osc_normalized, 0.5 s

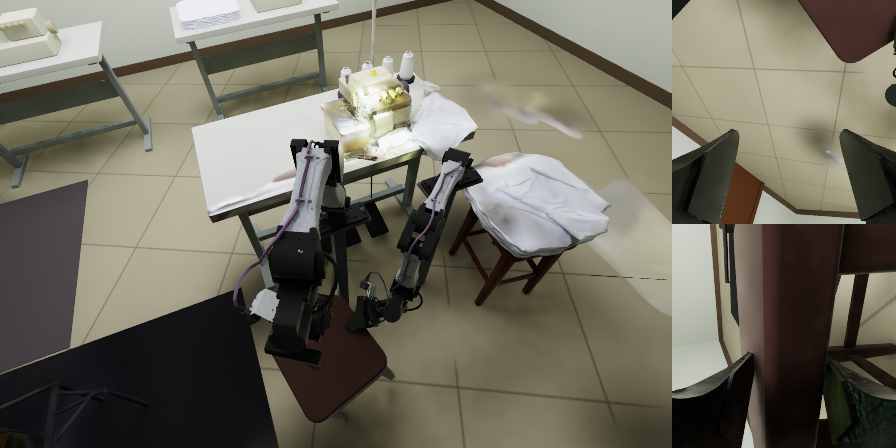R -242 262 -266, 30 86 -41, 14 -47 -87, 55. L -394 395 163, -14 18 -97, 83 -52 -21, 87. Camera -615 403 844, 58 -18 -80, -36 -93 -5

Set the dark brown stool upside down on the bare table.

[-0.070, 0.048, 0.139, -0.232, -0.060, -0.010, 0.74, 0.000, 0.000, 0.000, 0.000, 0.000, 0.000, -1.00]
